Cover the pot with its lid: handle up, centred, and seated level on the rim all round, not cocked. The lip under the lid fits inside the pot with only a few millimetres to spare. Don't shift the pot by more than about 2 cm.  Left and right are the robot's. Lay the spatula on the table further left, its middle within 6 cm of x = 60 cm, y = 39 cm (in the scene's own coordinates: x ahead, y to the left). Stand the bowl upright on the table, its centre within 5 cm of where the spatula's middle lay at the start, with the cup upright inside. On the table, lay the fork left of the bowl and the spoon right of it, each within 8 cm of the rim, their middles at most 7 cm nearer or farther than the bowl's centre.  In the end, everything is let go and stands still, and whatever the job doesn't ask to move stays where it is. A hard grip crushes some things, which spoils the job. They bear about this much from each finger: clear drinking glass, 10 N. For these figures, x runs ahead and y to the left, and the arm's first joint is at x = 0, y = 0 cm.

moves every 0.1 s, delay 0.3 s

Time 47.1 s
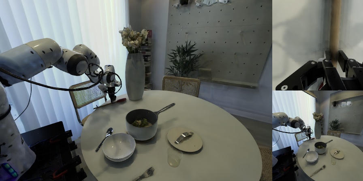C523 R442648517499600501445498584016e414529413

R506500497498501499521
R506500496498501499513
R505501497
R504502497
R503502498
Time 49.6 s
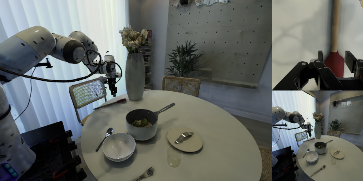C523 R446629515502600499446502584040e414515410

R501489393493497493500
R500487393494496493500
R498486395494496493500
R497486397494496493500
R496486399495495493500
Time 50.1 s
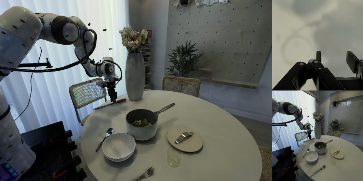C523 R452628479507599485447516583045e415493398

R496487402495495493500
R496488404495495494500
R496489406496495494500
R496490409496495495500
R495496421497495496500
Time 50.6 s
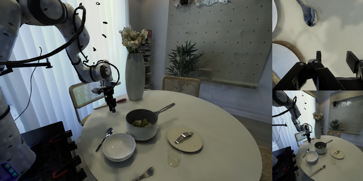C523 R457626443515595473447531579045e411478387

R495501433498495496500
R495509452500495498500
R494515467502495499500
R494517482503495500500
R495519491503496501500
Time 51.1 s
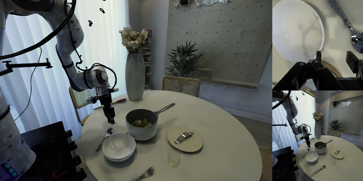C523 R461625412521591465449541575045e408470378

R494516498503496501500
R493512502503496501500
R494509505503496501500
R494506506503496501500
R494505507503495501500
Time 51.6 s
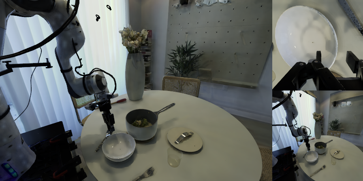C523 R462630402523590463449543575045e410471377

R494505507503495501500
R494504504503497501500
R494503502
R496501500
R498500500
